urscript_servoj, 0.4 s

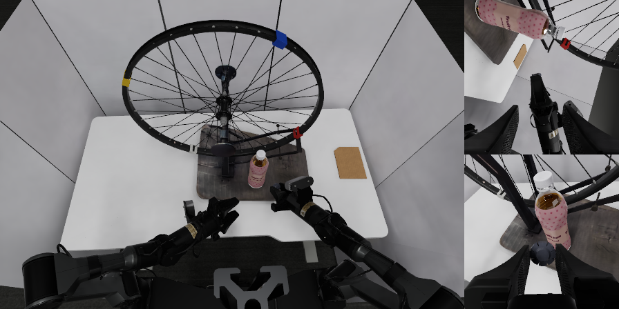R joints 32 59 -24 3 1 12, 260 -146 216, 73 47 -50, 40 -88 -24, 28. L joints -68 68 -27 -27 -26 -82, 185 -2 261, 55 -80 -24, 37 -2 93, 47. Camera -81 11 1035, 50 -2 -87, -4 -100 0
servoj([0.5632, 1.0352, -0.4252, 0.0496, 0.0209, 0.2074]) # right
rq_move(182) # right
servoj([-1.1807, 1.1928, -0.4689, -0.4797, -0.4552, -1.4366]) # left
rq_move(134) # left

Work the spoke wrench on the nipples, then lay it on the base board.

servoj([0.7764, 1.0674, -0.3174, -0.2284, -0.4357, 0.4397]) # right
rq_move(255) # right
servoj([-1.2168, 1.2483, -0.4971, -0.5000, -0.5341, -1.5125]) # left
rq_move(136) # left
